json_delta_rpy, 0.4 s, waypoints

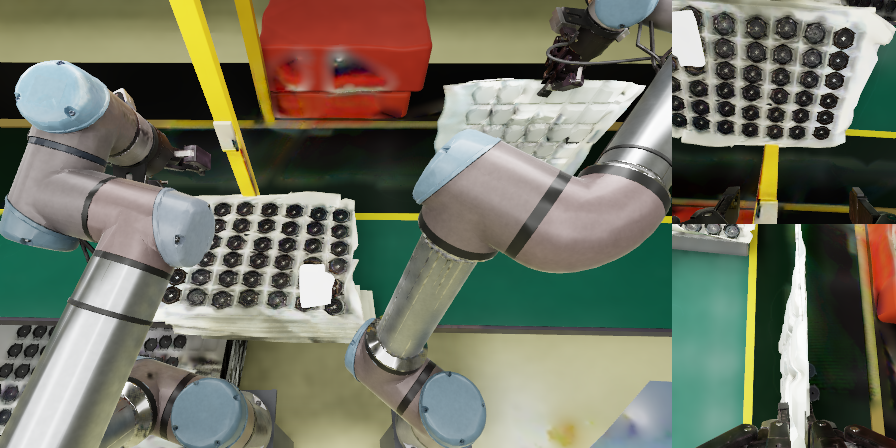R 599 -474 421, 17 17 -97, 99 -5 16, 13. L 373 272 430, 48 1 -88, -1 100 1, 87. Camera -113 -16 953, 57 0 -82, -2 -100 -1

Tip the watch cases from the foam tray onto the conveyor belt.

{"right": {"position": {"x": 60.1, "y": 20.0, "z": 1.6}, "rotation": {"roll": 0.3, "pitch": 11.7, "yaw": 1.0}, "grip": 0.00}}
